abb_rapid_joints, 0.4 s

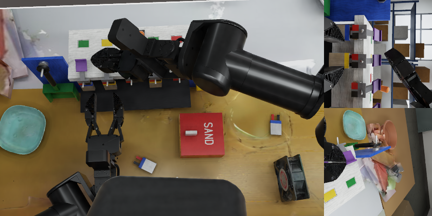R joints -58 -28 72 -103 -57 40 3, 457 143 278, 28 77 -58, 94 -34 0, 0. L joints -2 35 -64 -86 16 -36 59, 394 142 175, 100 1 -2, 1 -100 1, 44. Camera 96 1 1104, 27 -1 -96, -4 -100 0
T_ROB_R: MoveAbsJ [-57.6,-28.1,72.0,-103.2,-56.6,40.2,2.8], vmax, fine, tool0;
T_ROB_R: g_MoveTo 0.0;
T_ROB_L: MoveAbsJ [-1.9,34.7,-63.7,-85.8,16.1,-36.0,59.3], vmax, fine, tool0;
T_ROB_L: g_MoveTo 44.4;

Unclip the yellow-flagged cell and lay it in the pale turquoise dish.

T_ROB_R: MoveAbsJ [-57.2,-31.3,71.8,-105.1,-56.5,39.0,4.1], vmax, fine, tool0;
T_ROB_L: MoveAbsJ [-3.1,34.3,-64.2,-89.2,19.7,-29.3,58.6], vmax, fine, tool0;
T_ROB_L: g_MoveTo 45.7;
